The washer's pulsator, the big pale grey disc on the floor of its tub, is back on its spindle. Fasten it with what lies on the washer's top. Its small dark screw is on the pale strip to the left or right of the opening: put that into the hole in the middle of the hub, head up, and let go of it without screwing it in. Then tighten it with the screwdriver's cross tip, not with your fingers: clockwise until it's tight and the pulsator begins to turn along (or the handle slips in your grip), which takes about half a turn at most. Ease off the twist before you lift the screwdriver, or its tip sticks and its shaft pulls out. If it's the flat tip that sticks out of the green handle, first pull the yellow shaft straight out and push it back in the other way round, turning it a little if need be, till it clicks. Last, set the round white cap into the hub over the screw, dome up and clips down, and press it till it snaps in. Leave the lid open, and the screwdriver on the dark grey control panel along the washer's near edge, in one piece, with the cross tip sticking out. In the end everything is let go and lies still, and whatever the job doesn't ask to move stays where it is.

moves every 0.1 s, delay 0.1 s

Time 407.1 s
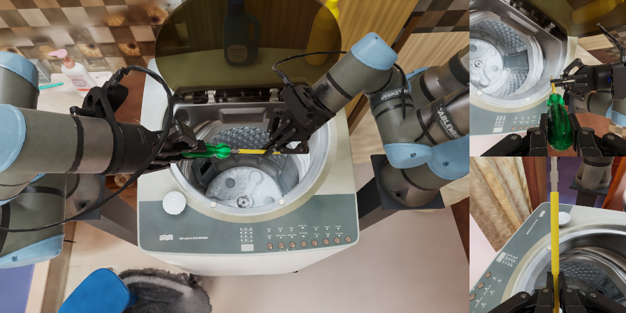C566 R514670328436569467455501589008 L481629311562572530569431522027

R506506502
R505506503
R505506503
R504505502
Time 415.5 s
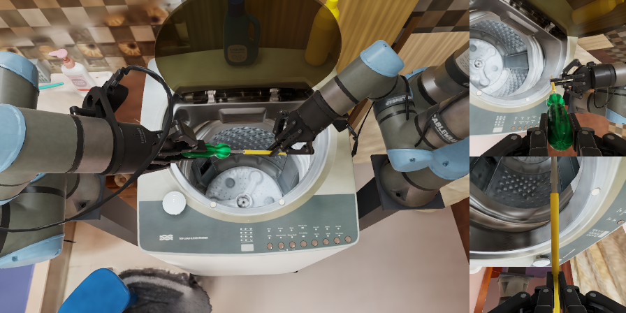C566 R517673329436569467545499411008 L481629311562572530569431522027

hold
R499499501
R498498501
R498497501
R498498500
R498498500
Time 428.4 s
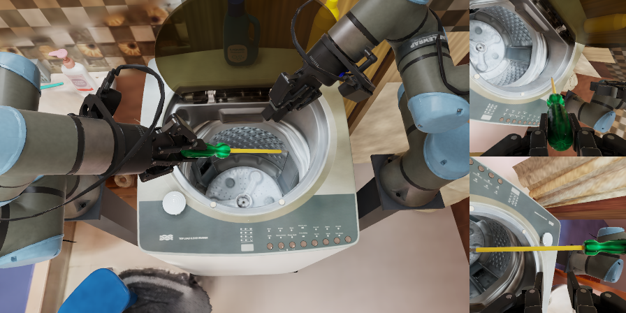C566 R514638333436569465438428469032 L481629311562572531558431543027

hold
R501501500499501499500
R501499500497503498500
R502497501494506497500
R502492502491509496500
R503490503489513494500
R504488503486515492500
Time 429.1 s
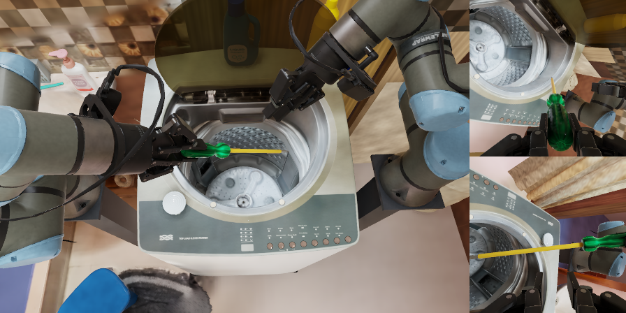C566 R515636334437569465432429483032 L481629311562572531558431543027

R505487504484518492500
R505486504482519491500
R506485504482521490500
R507484504481522489500
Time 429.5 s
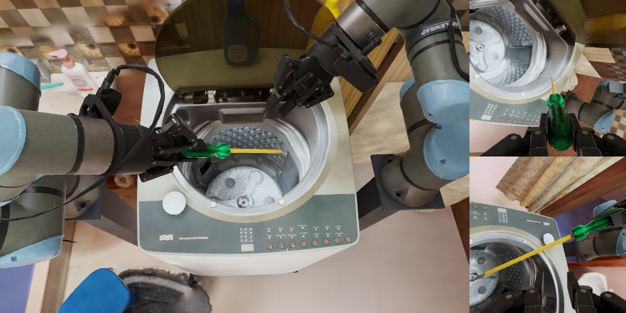C566 R517632335437569466423438515032 L481629311562572531558431543027

R508483504480523489500
R509483505479524489500
R510483504479524490500
R510483504480523490500
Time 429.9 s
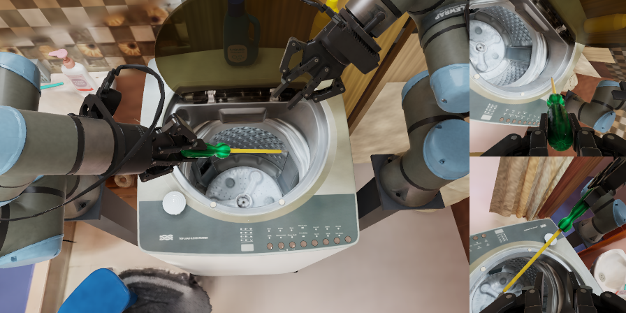C566 R520627337437570467425455548032 L481629311562572531558431543027

R510484503481522490500
R510484503482521490500
R510486503483520491500
R509487503485517492500
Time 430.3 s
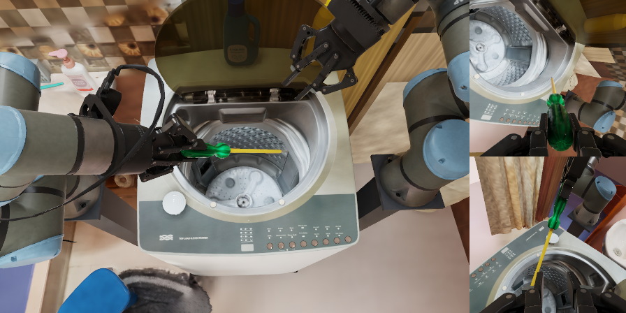C566 R524621338436570468440482578032 L481629311562572531558431543027

R508489502487515493500
R506491501489512494500
R505493501492509496500
R503496501495505498500
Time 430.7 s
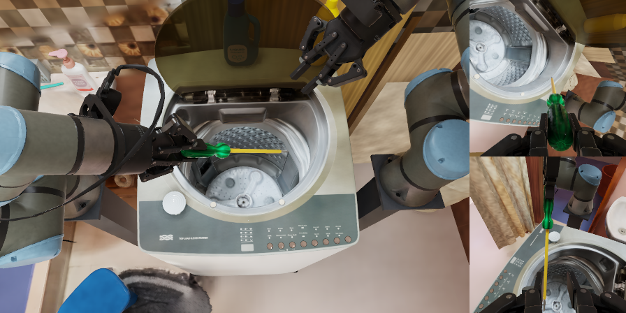C566 R527617339437571468453498588032 L481629311562572531558431543027

R502498500498503499500
R500499500
hold
hold
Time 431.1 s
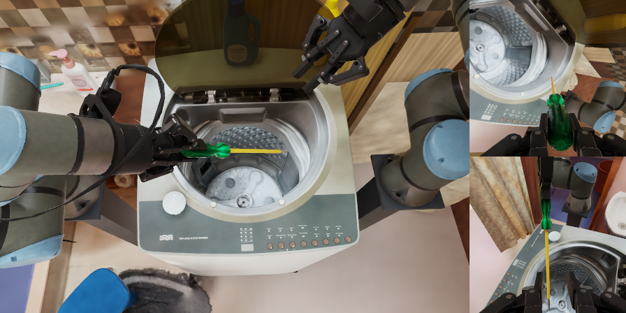C566 R527617339437571468455500590032 L481629311562572531558431543027

hold
L501501501
L506505503498499501490
L514511506497497502490
L523518509495495504490
L530524513494493505490
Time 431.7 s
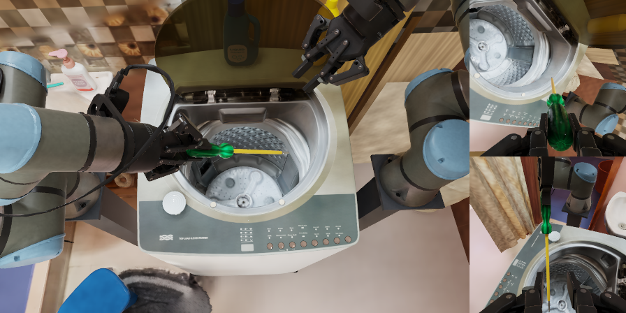C566 R527617339437571468455500590032 L485633313559575531559434547027

L536532517493492506490
L540541520492490507490
L542549522491489508490
L542558525490487508490
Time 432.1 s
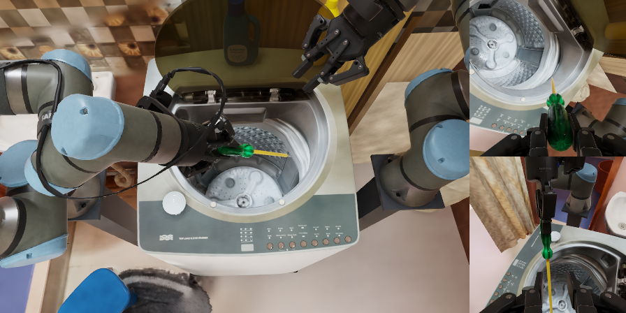C566 R527617339437571468455500590032 L499647320549582529558445560027

L541567528490486509490
L539576531490485509490
L535584532489485510490
L529591531489484510490
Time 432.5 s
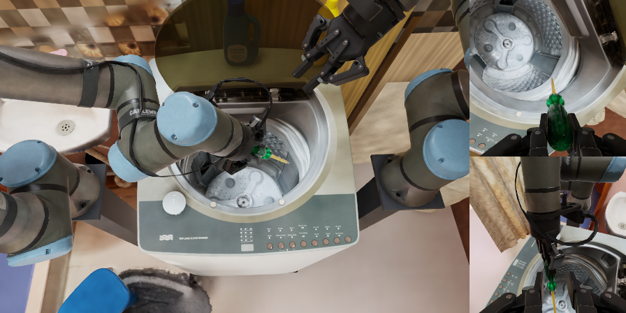C566 R527617339437571468455500590032 L513674331533591525551460577027

L522597530489484510490
L514601528490483510490
L506603526490483509490
L499601523490483509490
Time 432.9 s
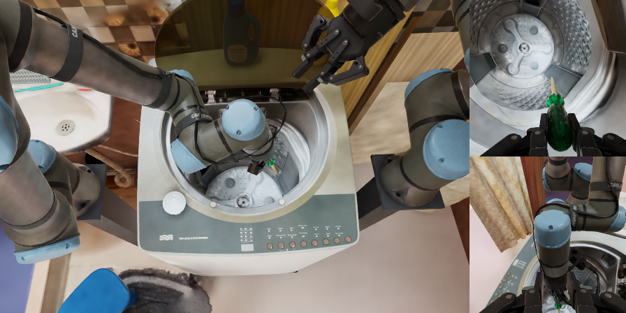C566 R527617339437571468455500590032 L519711341517597517537477590027

L492599519491484509490
L487594514492486509490
L483587510493487508490
L481577507493488507490
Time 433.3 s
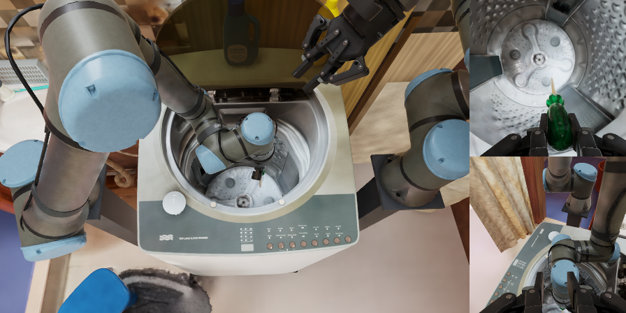C566 R527617339437571468455500590032 L514746347503600509521491597027

L480566504494489506490
L482553501496491505490
L486539500497494504490
L491524500498496502490
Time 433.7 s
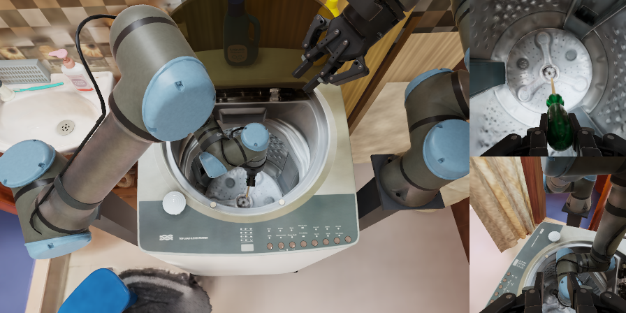C566 R527617339437571468455500590032 L508765348496600503510498599027

L496510500
L499502500
hold
hold
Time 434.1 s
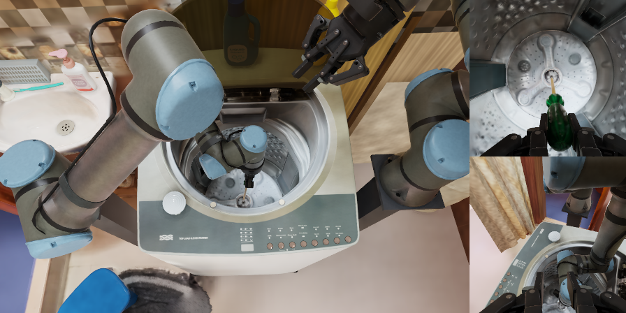C566 R527617339437571468455500590032 L507769348495600501507499600027

hold
L500501500
L500502500
L501503500
L501503501
L502503501
L501503501
L501503501
